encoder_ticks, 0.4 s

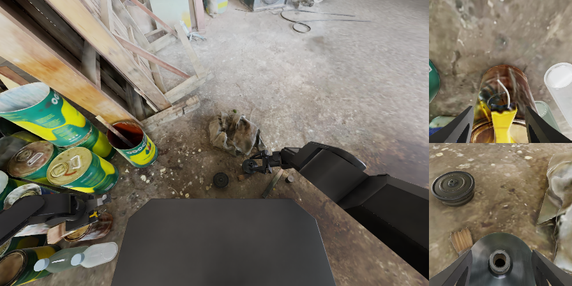R joints -38 10 51 0 39 39 -66, 504 -169 68, 9 85 -52, 99 -11 0, 59. L joints -22 -56 -10 82 6 -49 -35, 261 492 146, -3 6 -100, -90 -44 0, 50. Torso joints 321. Base. Camera 217 26 772, 50 0 -86, 0 -100 0
1618,2161,2625,2046,2488,2487,1300,59,1801,1410,1939,2977,2120,1494,1652,50,321,0,0,2048

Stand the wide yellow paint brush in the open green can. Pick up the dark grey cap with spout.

1618,2161,2623,2048,2488,2487,1301,60,1796,1410,1941,2979,2120,1494,1651,50,321,0,0,2048
